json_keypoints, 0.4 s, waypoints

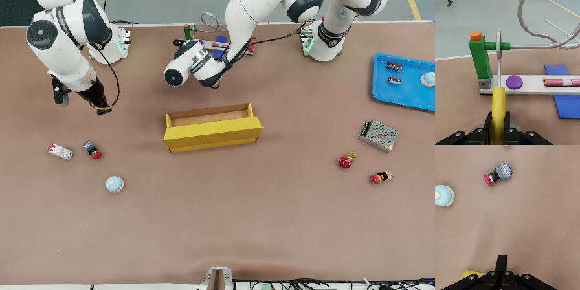R 438 -374 242, 0 0 -100, -94 -34 0, 1. L 43 -111 49, -80 11 -60, 14 99 -1, 17. Camera 875 20 1044, -35 -1 -94, 0 100 -1
{"right": {"points": [438.4, -373.6, 361.9, 448.1, -370.4, 241.8, 428.6, -377.3, 241.9]}, "left": {"points": [138.9, -123.8, 120.4, 45.8, -93.0, 48.8, 40.7, -129.3, 49.2]}}

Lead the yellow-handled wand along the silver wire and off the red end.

{"right": {"points": [438.2, -373.7, 361.6, 447.5, -370.6, 241.6, 428.6, -377.3, 241.6]}, "left": {"points": [139.1, -127.0, 119.4, 44.6, -104.2, 48.3, 41.8, -124.1, 48.5]}}
